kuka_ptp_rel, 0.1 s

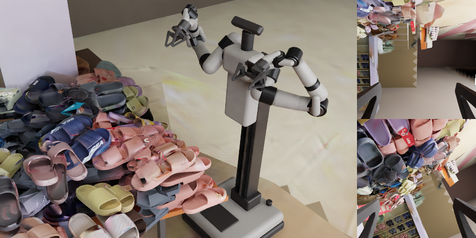R joints 48 85 135 -130 32 -37 -91, 320 -233 567, 79 5 -60, 24 89 39, 89. L joints 40 74 132 -136 7 -64 -68, 320 249 568, 94 -1 -35, 0 100 -2, 89. Torso joints 688. Base. Camera 1418 1230 1382, -51 -65 -56, -79 62 0

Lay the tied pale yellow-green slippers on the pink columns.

SET_base({forward 4.9, left -1.1, turn_left 0.06})
